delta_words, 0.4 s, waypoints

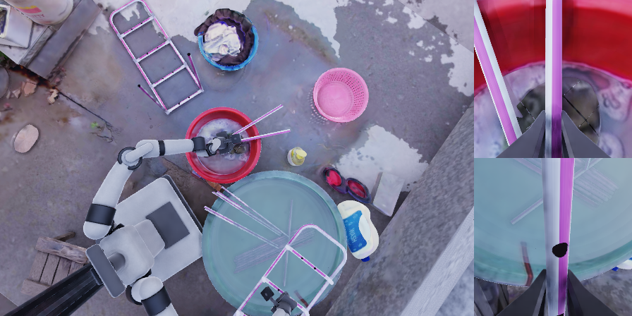R 223 1284 -543, 24 96 17, 58 -28 76, 16. L -2 1378 155, 65 74 13, 19 1 -98, 12. Camera 1664, 1 100 5, 100 -1 0

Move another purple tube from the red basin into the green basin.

R right 0 tipaway 0 close 16 L right 9 up 59 near 1 tipnear 1 cw 1 tipleft 7 close 12
